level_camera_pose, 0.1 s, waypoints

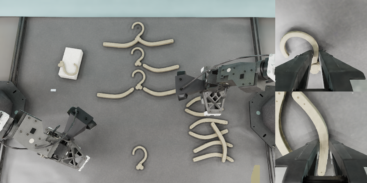R 225 803 215, 0 100 0, 0 0 100, 11. L -216 802 40, -1 100 0, 82 1 -58, 7. Camera 818, 0 96 28, 100 0 0
R556701304500600500500500600011 L446700260499600500582501442007

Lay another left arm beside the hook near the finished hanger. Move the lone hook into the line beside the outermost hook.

R556696304500600500500500600000 L446700260499600500582501442000
